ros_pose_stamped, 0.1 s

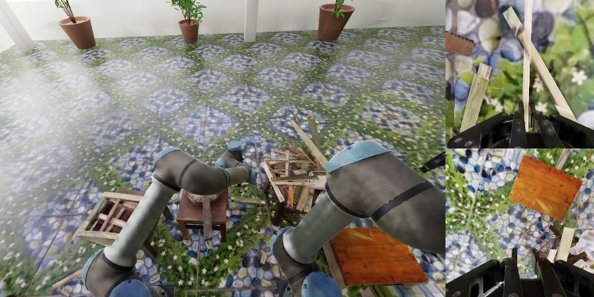R 359 -764 531, 16 7 -99, -35 94 1, 24. L 652 -105 34, -14 -10 -99, 98 12 -15, 11. Camera -84 -8 1150, 69 0 -73, -3 -100 -3
right_pose: {position: {x: 0.3591, y: -0.7640, z: 0.5310}, orientation: {x: -0.176, y: 0.981, z: 0.020, w: 0.084}}
right_gripper: {position: 0.0245}
left_pose: {position: {x: 0.6518, y: -0.1053, z: 0.0338}, orientation: {x: -0.657, y: -0.749, z: 0.081, w: 0.020}}
left_gripper: {position: 0.0107}

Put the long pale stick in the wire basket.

right_pose: {position: {x: 0.3591, y: -0.7639, z: 0.5310}, orientation: {x: -0.175, y: 0.981, z: 0.019, w: 0.084}}
right_gripper: {position: 0.0249}
left_pose: {position: {x: 0.6509, y: -0.0929, z: 0.0829}, orientation: {x: -0.657, y: -0.749, z: 0.081, w: 0.019}}
left_gripper: {position: 0.0001}
